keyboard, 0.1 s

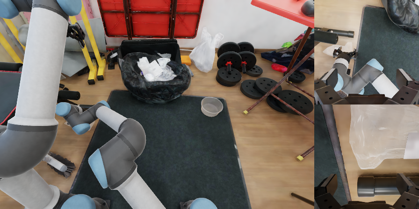R -476 882 635, 4 87 50, -100 0 8, 85. L -362 350 611, 2 98 17, 100 -3 5, 85. Camera 953, 0 77 64, 100 -1 0

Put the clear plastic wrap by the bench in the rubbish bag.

R> a1 f11 w7
